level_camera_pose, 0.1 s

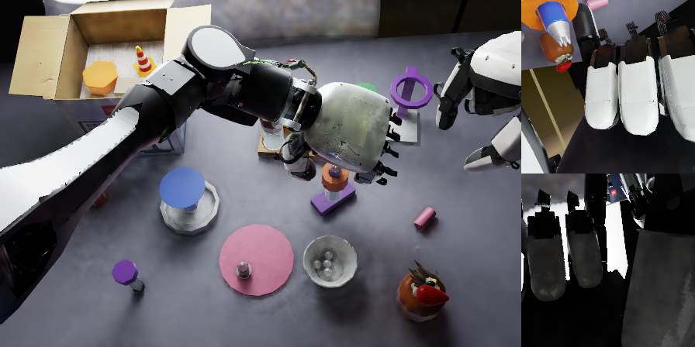R 191 566 339, -76 57 -31, 38 1 -92, 44, tips 39 106 69, 43 37 75, 22 73 5, 37 71 -9, 48 71 -25. L 50 636 337, -7 87 -49, 99 0 -14, 48, tips 44 -108 72, 43 -34 75, 22 -72 11, 34 -72 -3, 47 -70 -18. Camera 712, -7 88 47, 100 8 0
R548642335424557469538501408044t500500500i500500500m500500500r500500500l500500500 L512659334493587451599500486048t500500500i500500500m500500500r500500500l500500500

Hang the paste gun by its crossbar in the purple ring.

R547642334424557469539501408050t500499500 L512660334492587451599501485045
